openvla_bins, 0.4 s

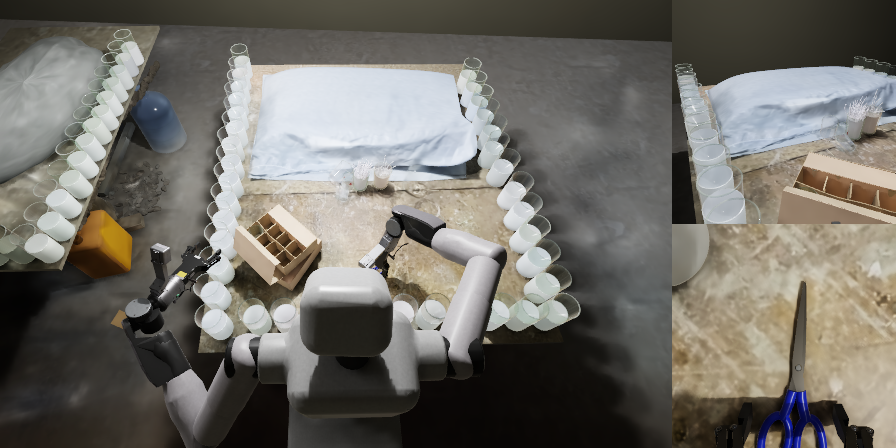R 143 177 1348, -24 69 68, -71 -61 37, 68. L -398 79 1095, 36 -60 71, 93 29 -23, 70. Camera 1265, 0 -51 -86

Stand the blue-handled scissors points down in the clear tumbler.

138 120 135 127 130 131 245 128 128 128 128 128 128 255
